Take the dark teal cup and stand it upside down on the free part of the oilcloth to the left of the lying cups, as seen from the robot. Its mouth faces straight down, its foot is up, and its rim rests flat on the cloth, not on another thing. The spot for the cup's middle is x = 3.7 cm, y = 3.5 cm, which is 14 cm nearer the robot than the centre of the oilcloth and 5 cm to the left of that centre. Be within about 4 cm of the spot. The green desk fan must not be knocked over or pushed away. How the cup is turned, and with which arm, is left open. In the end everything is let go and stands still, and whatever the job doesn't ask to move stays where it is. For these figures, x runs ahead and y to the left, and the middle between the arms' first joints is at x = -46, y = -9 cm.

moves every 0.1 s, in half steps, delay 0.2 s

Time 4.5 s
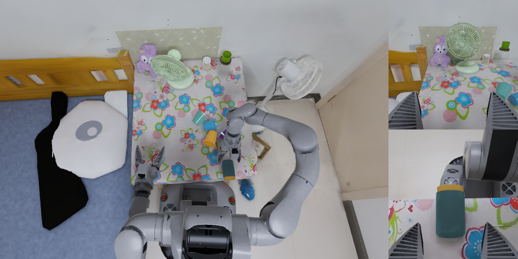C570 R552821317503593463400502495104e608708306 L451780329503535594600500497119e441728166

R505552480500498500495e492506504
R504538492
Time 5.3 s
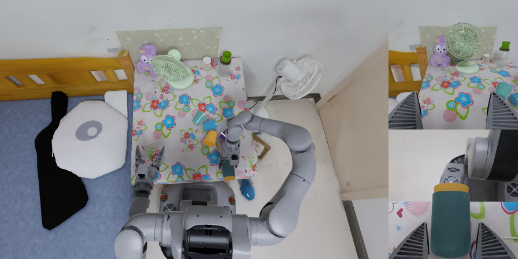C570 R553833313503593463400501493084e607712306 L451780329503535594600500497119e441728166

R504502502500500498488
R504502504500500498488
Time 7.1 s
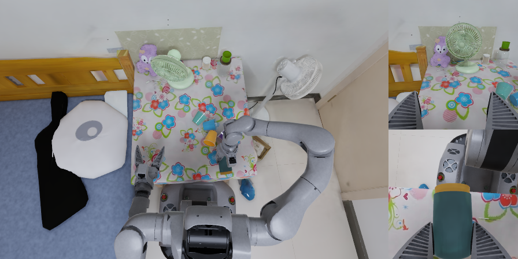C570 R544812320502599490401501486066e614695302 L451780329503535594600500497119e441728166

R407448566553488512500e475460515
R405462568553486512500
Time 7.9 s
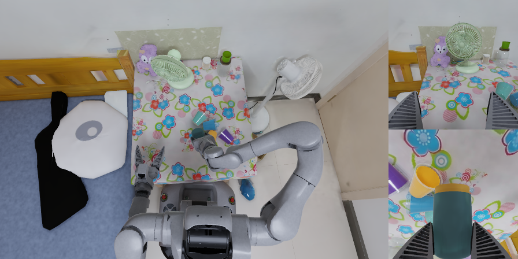C570 R507796350481578559405500469066e602693309 L451780329503535594600500497119e441728166

R406550548545486520500
R422568536537488518500
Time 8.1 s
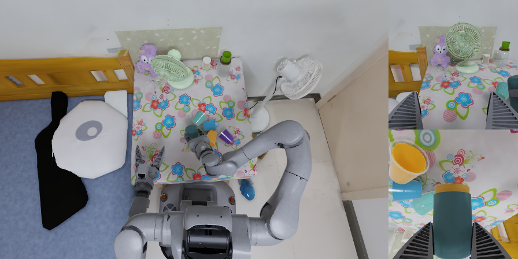C570 R499799356474566570406500465066e595700313 L451780329503535594600500497119e441728166

R437580527531490517500
R459574516523494513500
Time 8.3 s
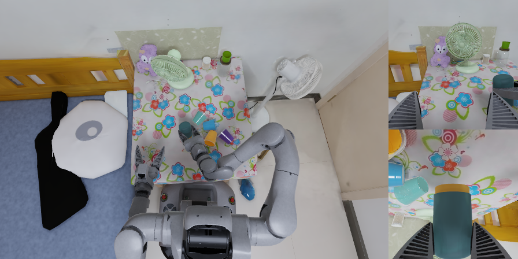C570 R492802361467555577408500461065e589708314 L451780329503535594600500497119e441728166

R476568507514496509500
R486546501508498506500
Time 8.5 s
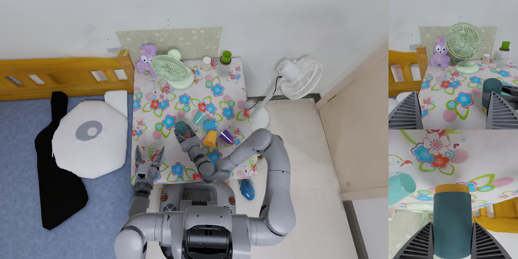C570 R485810365460541582410500457065e583723313 L451780329503535594600500497119e441728166

R494530498e505550476
R494512498e509528484
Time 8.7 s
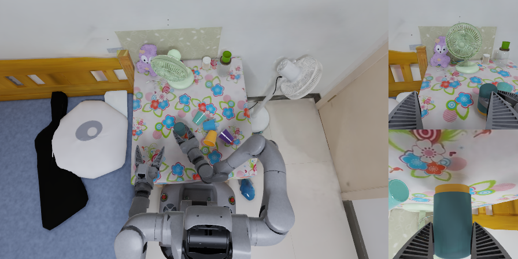C570 R483816366458536583410500455065e581731310 L451780329503535594600500497119e441728166

R504508502
hold
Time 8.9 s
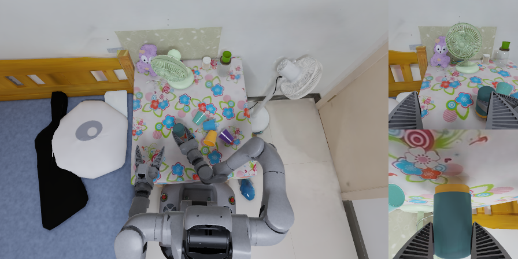C570 R482818366458535583411499455065e582735308 L451780329503535594600500497119e441728166

hold
hold
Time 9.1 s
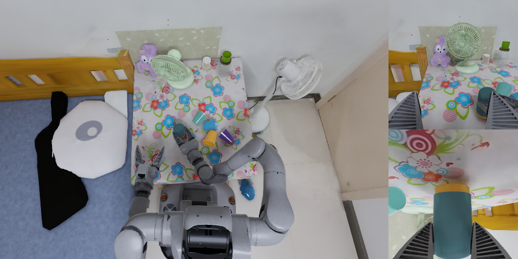C570 R482819365458536583411499455065e582736308 L451780329503535594600500497119e441728166

R498502502
R500508500
R500510500
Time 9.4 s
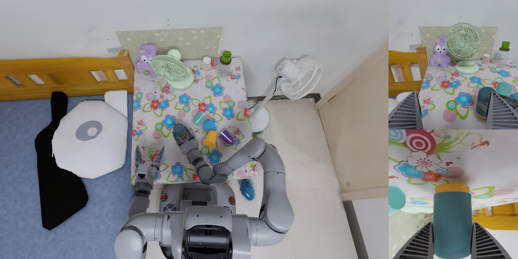C570 R482818366458535583411499455065e582736308 L451780329503535594600500497119e441728166

R498510500e507520488
R498510500e509522486
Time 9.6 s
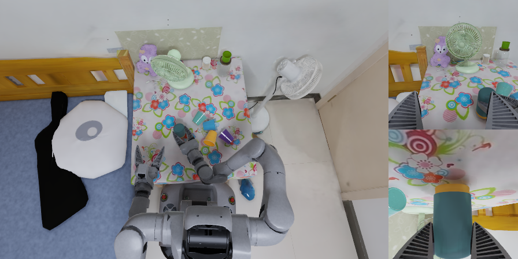C570 R482819366458535584410499455065e582736307 L451780329503535594600500497119e441728166

R504514500
R502512500
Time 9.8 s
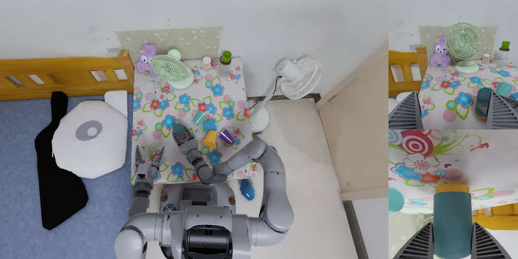C570 R481819366458535583411499455065e583737306 L451780329503535594600500497119e441728166

R500510500
R500512498
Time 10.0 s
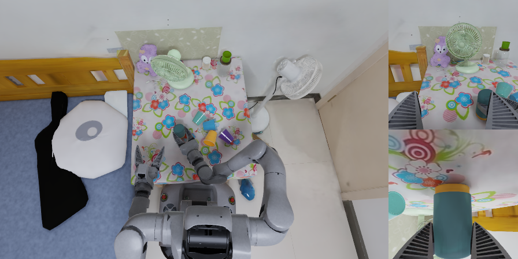C570 R482821366458535584411499455065e584739305 L451780329503535594600500497119e441728166

R500500500
R500500500
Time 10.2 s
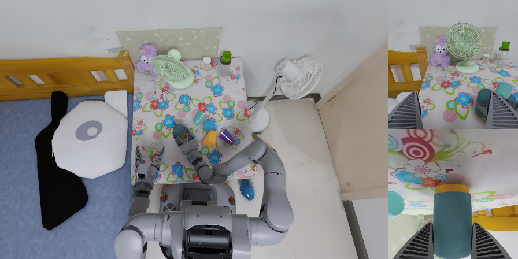C570 R482821366458535584411499455065e584740305 L451780329503535594600500497119e441728166

hold
hold
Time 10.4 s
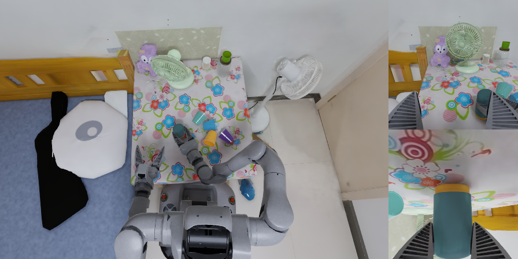C570 R482821366457535584411499455065e584740305 L451780329503535594600500497119e441728166

R502502502500500500527
R502502502500500500527
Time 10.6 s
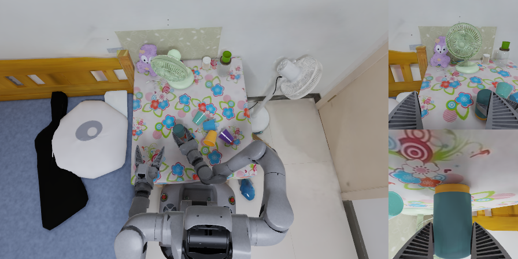C570 R481821366457535584411499455065e584740305 L451780329503535594600500497119e441728166

R502502502500500500517
hold
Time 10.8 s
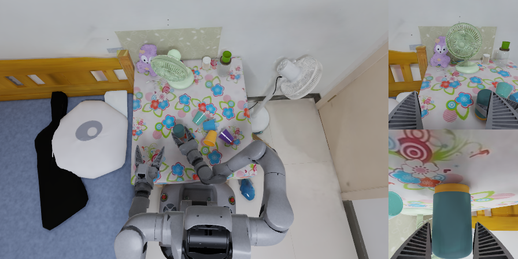C570 R481821366457535583411499455081e584740305 L451780329503535594600500497119e441728166

hold
hold
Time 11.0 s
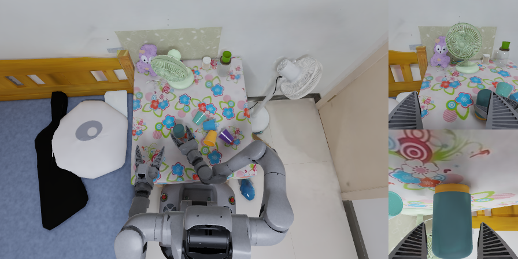C570 R481821366457535583411499455090e584740305 L451780329503535594600500497119e441728166

hold
R506494490
R511486479
R515466467502500502508
